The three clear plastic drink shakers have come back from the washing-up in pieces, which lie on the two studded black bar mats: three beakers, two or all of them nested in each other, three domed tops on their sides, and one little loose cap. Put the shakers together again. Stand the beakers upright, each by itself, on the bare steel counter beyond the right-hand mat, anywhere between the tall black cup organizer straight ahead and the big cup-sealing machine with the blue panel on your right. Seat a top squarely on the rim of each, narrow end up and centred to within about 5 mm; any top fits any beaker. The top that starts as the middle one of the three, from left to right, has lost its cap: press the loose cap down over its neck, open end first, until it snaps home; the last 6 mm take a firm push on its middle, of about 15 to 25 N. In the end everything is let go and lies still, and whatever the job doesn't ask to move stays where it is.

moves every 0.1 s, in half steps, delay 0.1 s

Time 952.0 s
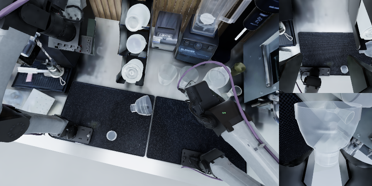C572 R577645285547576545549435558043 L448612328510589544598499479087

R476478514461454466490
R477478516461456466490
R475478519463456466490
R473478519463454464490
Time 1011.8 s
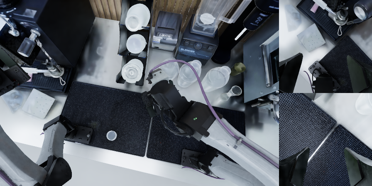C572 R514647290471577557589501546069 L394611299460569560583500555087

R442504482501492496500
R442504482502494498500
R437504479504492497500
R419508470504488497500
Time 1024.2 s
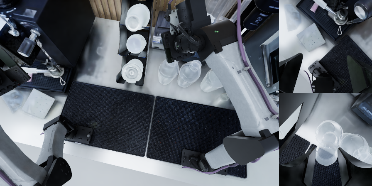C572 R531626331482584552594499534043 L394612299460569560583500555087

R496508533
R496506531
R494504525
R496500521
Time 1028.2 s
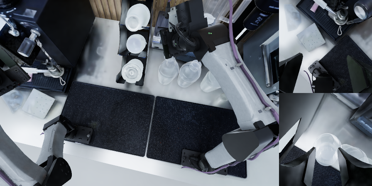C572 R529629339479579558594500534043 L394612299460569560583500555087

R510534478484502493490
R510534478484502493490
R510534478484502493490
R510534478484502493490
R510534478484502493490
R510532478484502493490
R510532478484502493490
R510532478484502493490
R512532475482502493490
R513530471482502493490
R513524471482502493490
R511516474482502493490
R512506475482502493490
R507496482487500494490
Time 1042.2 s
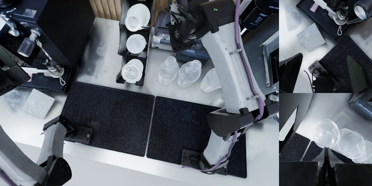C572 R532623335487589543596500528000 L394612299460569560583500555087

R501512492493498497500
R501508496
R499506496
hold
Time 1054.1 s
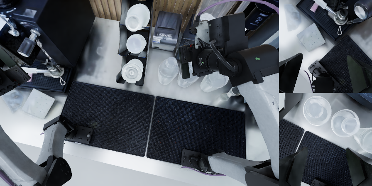C572 R547621314484582555597501526075 L394612299460569560583500555087

R559502422486502501506
R559502420488504502506
R557504421488504502500
R557504421490504502500
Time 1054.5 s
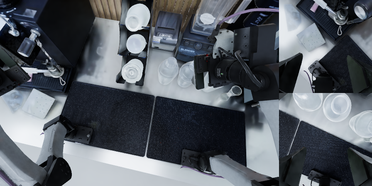C572 R557619303485583554597503522081 L394612299460569560583500555087

R555504421492504503500
R551508424492504503500
R549508422494506501506
R547508422494508501506
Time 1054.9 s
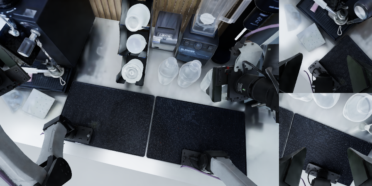C572 R567616292487581557599504517082 L394612299460569560583500555087

R547508422494508501500
R545508423496514501500
R538510430498516500500
R529512438496516501500
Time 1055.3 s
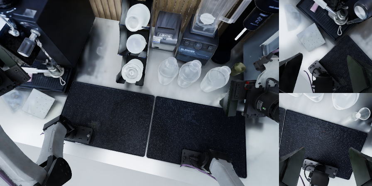C572 R576615281495578562600502507086 L394612299460569560583500555087

R523512449496514501500
R512514467492508503500
R505518471493506505500
R501518471493504505500
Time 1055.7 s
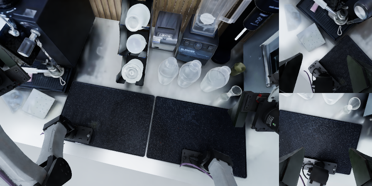C572 R581614274502576565600499497086 L394612299460569560583500555087

R501518469493506505500
R499516472492504503500
R498514476492504503500
R498516478493504505500
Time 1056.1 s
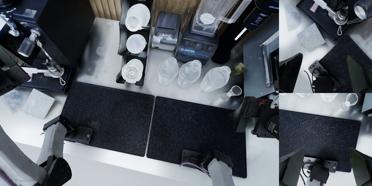C572 R581614270506575566600498493086 L394612299460569560583500555087

R500516478493506505500
R500518480493506505500
R497516484493502505500
R496514491493500505500
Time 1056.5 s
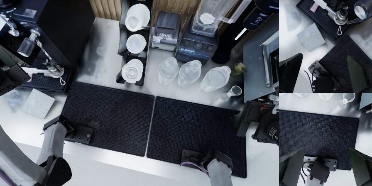C572 R582614267508574566599498490086 L394612299460569560583500555087

R495514495493498507500
R495514495493498507500
R495514495493500507500
R495514497491500508500
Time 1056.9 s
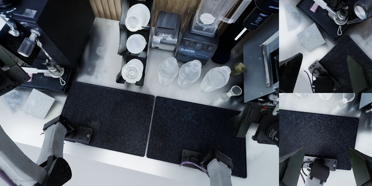C572 R582614267508574566599498490086 L394612299460569560583500555087

R495512497493500505500
R498508498495500505500
R500506500
R500504502
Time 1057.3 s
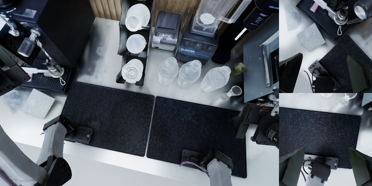C572 R581615266507576565600499490086 L394612299460569560583500555087

R502502502
hold
hold
hold
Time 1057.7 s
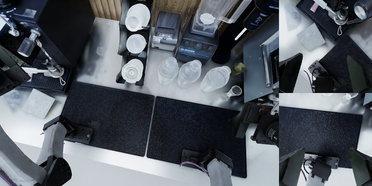C572 R581616266506577564600501490086 L394612299460569560583500555087

hold
hold
hold
hold
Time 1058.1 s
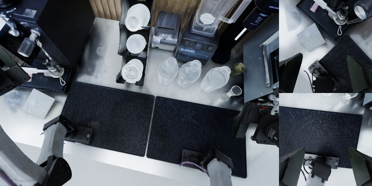C572 R582616266506577564600500490086 L394612299460569560583500555087

hold
hold
hold
hold
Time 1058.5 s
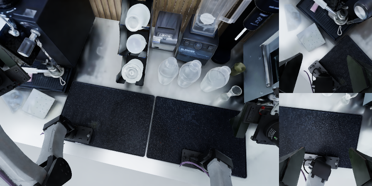C572 R582616266506577564600500490086 L394612299460569560583500555087

hold
hold
hold
hold
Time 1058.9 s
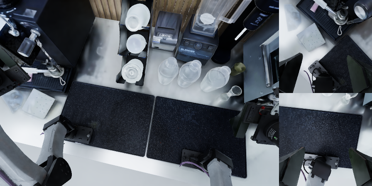C572 R582616266506577564600500490086 L394612299460569560583500555087

done
